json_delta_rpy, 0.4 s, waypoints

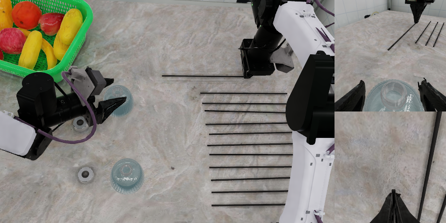R 463 -303 34, -2 -2 -100, -100 -3 2, 3. L 376 54 74, 50 -84 -21, -86 -51 1, 58. Camera 4 -5 708, 45 -9 -89, -3 -100 9

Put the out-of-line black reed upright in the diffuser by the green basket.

{"right": {"position": {"x": 27.7, "y": 26.0, "z": 90.2}, "rotation": {"roll": -10.6, "pitch": -14.5, "yaw": 14.0}, "grip": 0.00}, "left": {"position": {"x": 0.3, "y": -0.3, "z": 0.7}, "rotation": {"roll": 0.0, "pitch": -0.1, "yaw": 0.0}, "grip": 0.62}}
